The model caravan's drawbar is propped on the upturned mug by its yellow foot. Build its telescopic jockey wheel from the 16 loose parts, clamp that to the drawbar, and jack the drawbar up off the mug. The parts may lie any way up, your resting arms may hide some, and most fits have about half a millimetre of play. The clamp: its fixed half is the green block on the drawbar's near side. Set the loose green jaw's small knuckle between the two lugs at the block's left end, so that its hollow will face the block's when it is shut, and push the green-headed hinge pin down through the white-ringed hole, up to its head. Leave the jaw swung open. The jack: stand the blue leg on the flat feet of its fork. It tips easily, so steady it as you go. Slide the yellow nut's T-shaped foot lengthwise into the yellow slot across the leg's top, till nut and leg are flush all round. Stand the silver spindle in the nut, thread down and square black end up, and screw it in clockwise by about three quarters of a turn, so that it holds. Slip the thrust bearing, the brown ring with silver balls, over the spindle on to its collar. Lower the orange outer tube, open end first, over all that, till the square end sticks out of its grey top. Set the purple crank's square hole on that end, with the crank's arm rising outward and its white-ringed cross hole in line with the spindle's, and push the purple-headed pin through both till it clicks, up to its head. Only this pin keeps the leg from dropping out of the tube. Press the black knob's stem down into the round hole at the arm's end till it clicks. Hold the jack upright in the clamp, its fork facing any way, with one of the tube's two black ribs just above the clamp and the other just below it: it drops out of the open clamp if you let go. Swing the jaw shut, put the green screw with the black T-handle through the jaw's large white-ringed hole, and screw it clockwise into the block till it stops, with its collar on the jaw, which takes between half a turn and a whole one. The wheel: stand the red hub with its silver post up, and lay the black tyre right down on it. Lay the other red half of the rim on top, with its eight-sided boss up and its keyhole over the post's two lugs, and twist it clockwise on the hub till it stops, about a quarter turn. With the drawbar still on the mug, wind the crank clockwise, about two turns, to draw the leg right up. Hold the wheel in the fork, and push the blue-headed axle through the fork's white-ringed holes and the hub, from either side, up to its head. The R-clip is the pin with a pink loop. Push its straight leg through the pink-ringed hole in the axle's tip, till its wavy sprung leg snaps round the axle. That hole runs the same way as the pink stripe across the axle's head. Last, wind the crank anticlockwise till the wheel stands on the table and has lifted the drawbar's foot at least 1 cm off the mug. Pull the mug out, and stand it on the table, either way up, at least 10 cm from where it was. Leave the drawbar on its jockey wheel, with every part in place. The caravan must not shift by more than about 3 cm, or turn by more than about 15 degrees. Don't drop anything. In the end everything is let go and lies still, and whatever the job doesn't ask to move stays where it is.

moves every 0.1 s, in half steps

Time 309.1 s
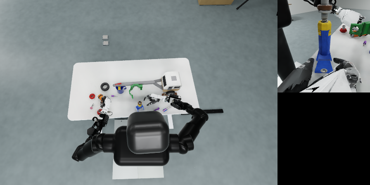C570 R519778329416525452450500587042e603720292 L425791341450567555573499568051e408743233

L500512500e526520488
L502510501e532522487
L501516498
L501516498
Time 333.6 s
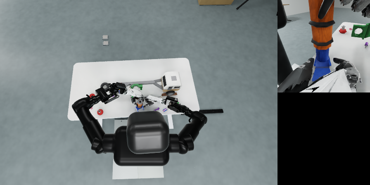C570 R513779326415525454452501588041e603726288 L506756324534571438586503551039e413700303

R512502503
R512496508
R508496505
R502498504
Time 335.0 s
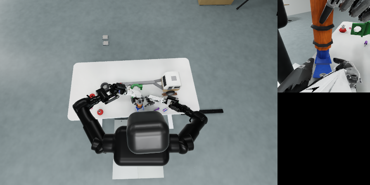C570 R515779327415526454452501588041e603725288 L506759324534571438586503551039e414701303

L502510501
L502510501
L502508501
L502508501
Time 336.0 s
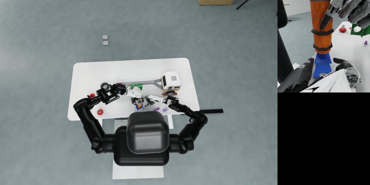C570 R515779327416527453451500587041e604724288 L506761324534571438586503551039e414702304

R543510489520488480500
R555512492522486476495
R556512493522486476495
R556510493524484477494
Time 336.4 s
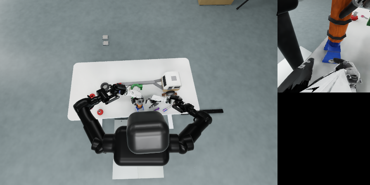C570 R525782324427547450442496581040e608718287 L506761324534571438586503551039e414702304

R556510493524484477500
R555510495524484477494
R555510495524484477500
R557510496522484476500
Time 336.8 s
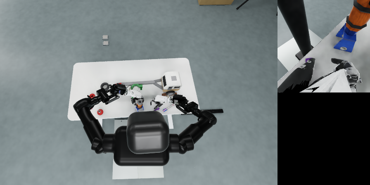C570 R536785323443567452431494572034e611712286 L506761324534571438586503551039e414702304

R555510495521484478500
R536504499513490487500e510488488
R530504498511492490500
R533512493510490488500
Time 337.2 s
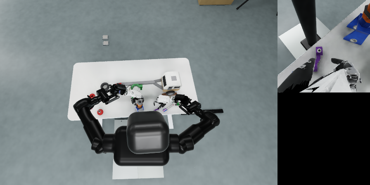C570 R544787323455577455424494565034e613709284 L506761324534571438586503551039e414702304

R533510493510490488500
R525504497510492492500
R515506498506496494500
R510510499
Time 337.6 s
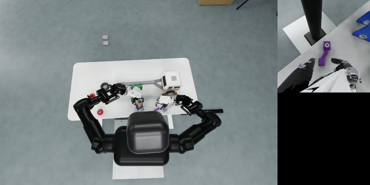C570 R549788322462582457421495561034e614707283 L506761324534571438586503551039e414702304

R506512499502498497500
R508514498
R507514497504498498500
R507514497
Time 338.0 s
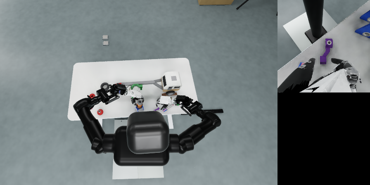C570 R550790322463583458420495560034e614707283 L506761324534571438586503551039e414702304

R504510498
R502506497
R501504498e498494506
R501504498e498494506
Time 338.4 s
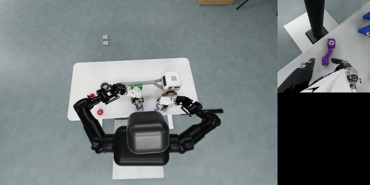C570 R550792321464583458420496560034e614708283 L506761324534571438586503551039e414702304

R498498506
hold
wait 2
R500510500
R500518500
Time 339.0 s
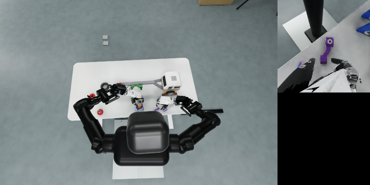C570 R550792322464584459420495560034e614708284 L506761324534571438586503551039e414702304

R502516497
R500514496
R499516497
R500516496
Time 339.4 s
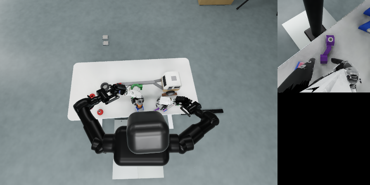C570 R550795323464584459420495560034e613709285 L506761324534571438586503551039e414702304

R500512496
R500512496
R500514496
R500514496
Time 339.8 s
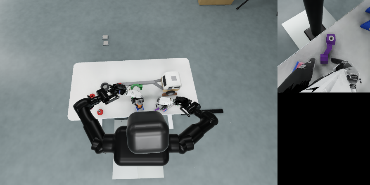C570 R550797322464584459420495560033e612711285 L506761324534571438586503551039e414702304

R500510496498498499486e495498508
R499504497498498499486e496494507
R498496503502498501495
hold
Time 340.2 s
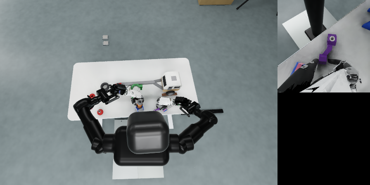C570 R550798322464584458420495559019e612711286 L506761324534571438586503551039e414702304

hold
hold
R501502498500500500493
R501502498500500500493
hold
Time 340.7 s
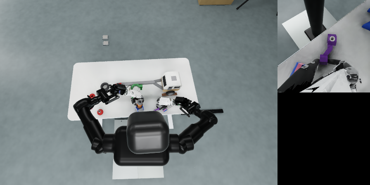C570 R550798322464584458420495559014e612711286 L506761324534571438586503551039e414702304

hold
hold
hold
R500500500499500497489
R500500500499500497489
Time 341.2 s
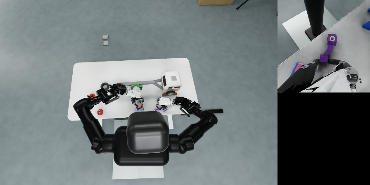C570 R550798322464584458420495559014e612711286 L506761324534571438586503551039e414702304

R500500500500500500490
hold
hold
hold
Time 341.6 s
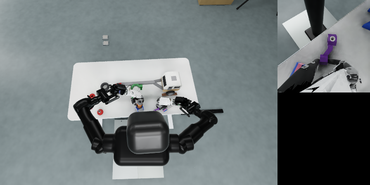C570 R550798322464584458420495559014e612710286 L506761324534571438586503551039e414702304

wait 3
R500480500 L502500501500500500520
R500462500 L502500501500500500520
R497450505500502500490 L502500501500500500517
R496450507500504500490 L507492504502500497505
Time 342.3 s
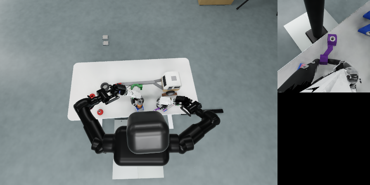C570 R550791322464583458420496560014e613707285 L505763323532571437586505550049e414703304

R485444512495514508490 L507490504
R477438518489524514490 L507490504
R474438519487526513490 L507490504
R469438518486526515490 L507490504
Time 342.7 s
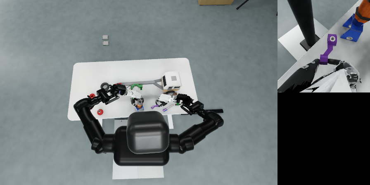C570 R544779325449575458432495573014e615703282 L505763323532571438586505550049e414702304

R482462510492514509490 L507490504
R485462509492514509490 L502476515
R478446517487522513490 L494466525
R482460513492514509490 L493474522
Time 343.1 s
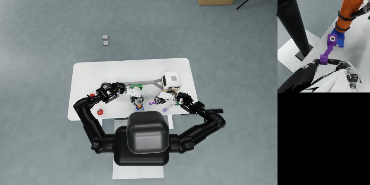C570 R540770327438567460442496582014e616701281 L504760326533571438586504550049e414701304

R484462511490514508490 L493474522
R478444517487522513490 L490468527
R484458511492514509490 L493474522
R486460510489514510490 L492470523507498497500
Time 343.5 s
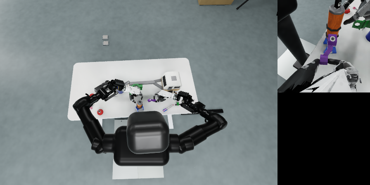C570 R536762330428559463453499588014e617699279 L503756329533571438586504550049e414699304

R477442518486520515490 L487460527508500495500
R473430521485522516490 L483440541520498491500
R474432519482522517490 L481428545529498488500
R475430520483522520490 L483416541533498485495
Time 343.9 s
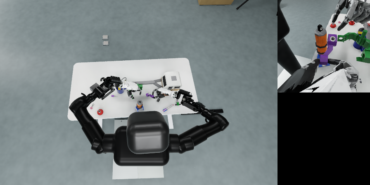C570 R530748334415544470469506595014e618696279 L499744337538577449586491550049e411695301

R475430520483520520490 L484412540533498485495
R475430520483520520490 L489410536534498484495
R477426521483518520490 L491410532536500485500
R481426519483518520490 L499412528535502487495
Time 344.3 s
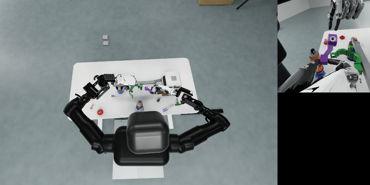C570 R526735338407528477480515597014e618694278 L497730343546582465584473547046e407690297

R483426520483518520490 L504410527534502484500
R484428518480516520490 L520408525534504484500
R486426517480516520490 L532408525534504484500
R492456509491510511490 L538426519525506487500
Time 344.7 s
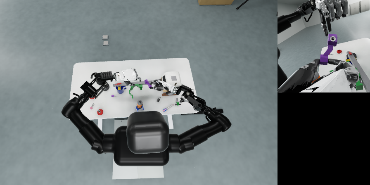C570 R522719342401510488491528596014e618692278 L501710349555582485581453535042e406687296

R497486501 L533452512517504492500
L528468508513504494500
L523472505510504495500
L518476505508504495500
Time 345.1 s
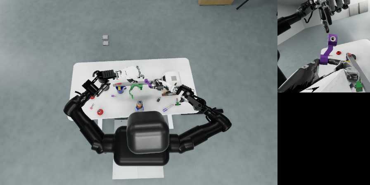C570 R522718343401509488491528596014e618692278 L506705350557581491580447530042e409686298

L515478502507502497500
L513482501507502497500
L513482501505502496500
L511486502
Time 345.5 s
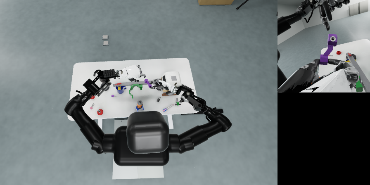C570 R522718342401509488491528596014e618691278 L508703351558581492579446527042e410686299

L509492501
L510500499
L508500498
L507500497
